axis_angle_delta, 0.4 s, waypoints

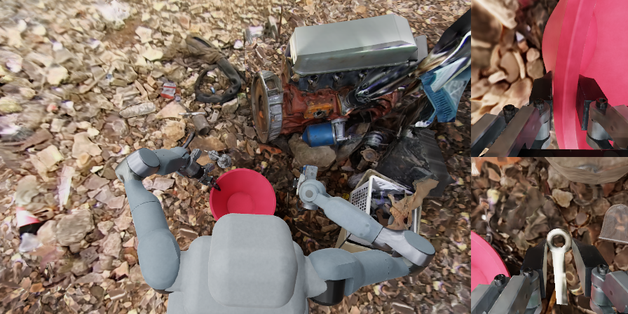R 407 -260 253, 41 -6 -91, -13 -99 0, 24. L 389 120 107, -27 -58 -77, -26 -73 64, 16. Camera 1 34 1577, 36 0 -93, 4 -100 1

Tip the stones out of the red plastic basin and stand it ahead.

right position: 0.0 0.0 0.0; gripper: 0.0
left position: -0.4 -0.5 -1.0; rotation: -0.93 0.35 -0.08 1.1; gripper: 0.0
